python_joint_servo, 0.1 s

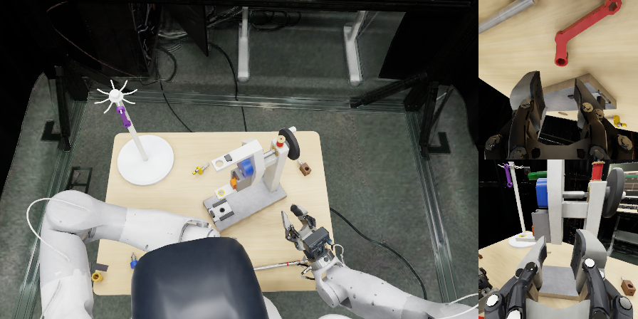R joints -13 -2 -46 -124 -30 16 -59, 351 -209 261, 79 54 29, 56 -83 0, 31. L joints 10 -72 23 -110 126 -50 1, 297 -34 71, 16 -30 -94, 26 93 -25, 37. Camera 17 -44 1255, 44 -3 -90, -1 -100 2
right.servo_j([-0.229, -0.037, -0.803, -2.169, -0.521, 0.279, -1.032])
right.gripper.move(0.031)
left.servo_j([0.175, -1.254, 0.410, -1.912, 2.191, -0.868, 0.018])
left.gripper.move(0.037)

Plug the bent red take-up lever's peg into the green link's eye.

left.servo_j([0.154, -1.276, 0.442, -1.888, 2.179, -0.848, 0.017])
left.gripper.move(0.038)
